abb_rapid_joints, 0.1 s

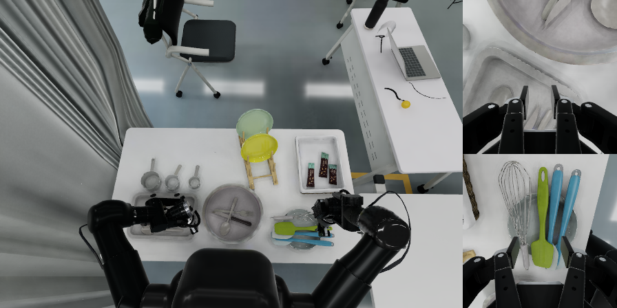R joints 107 -39 -67 94 -126 4 27, 289 -341 158, 0 0 -100, -100 -4 0, 60. L joints -79 31 20 -101 -92 44 -25, 299 174 100, 18 -4 -98, -86 -48 -14, 29. Camera 75 -9 1268, 41 2 -91, 4 -100 -1
T_ROB_R: MoveAbsJ [107.5,-38.7,-66.8,93.6,-126.0,4.4,27.1], vmax, fine, tool0;
T_ROB_R: g_MoveTo 59.5;
T_ROB_L: MoveAbsJ [-78.9,31.3,20.4,-100.8,-92.4,44.2,-24.9], vmax, fine, tool0;
T_ROB_L: g_MoveTo 29.1;

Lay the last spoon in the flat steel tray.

T_ROB_R: g_MoveTo 59.9;
T_ROB_L: MoveAbsJ [-77.9,24.4,15.0,-95.4,-112.1,38.5,-38.7], vmax, fine, tool0;
T_ROB_L: g_MoveTo 30.1;
